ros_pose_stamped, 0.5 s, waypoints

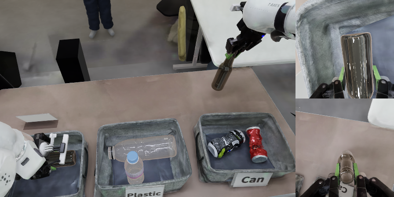R 662 -394 220, 29 18 -94, 22 -97 -12, 29. L 427 283 32, 26 -18 -95, -96 2 -27, 53. Camera 35 13 748, 65 -9 -75, -14 -99 0
right_pose: {position: {x: 0.6615, y: -0.3939, z: 0.2199}, orientation: {x: -0.980, y: -0.101, z: -0.154, w: 0.078}}
right_gripper: {position: 0.0286}
left_pose: {position: {x: 0.4266, y: 0.2826, z: 0.0320}, orientation: {x: -0.682, y: 0.713, z: -0.158, w: 0.032}}
left_gripper: {position: 0.0525}

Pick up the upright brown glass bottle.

right_pose: {position: {x: 0.6271, y: -0.3257, z: 0.2324}, orientation: {x: -0.970, y: -0.069, z: -0.149, w: 0.180}}
right_gripper: {position: 0.0002}
left_pose: {position: {x: 0.4281, y: 0.2826, z: 0.0281}, orientation: {x: -0.682, y: 0.712, z: -0.163, w: 0.032}}
left_gripper: {position: 0.0641}
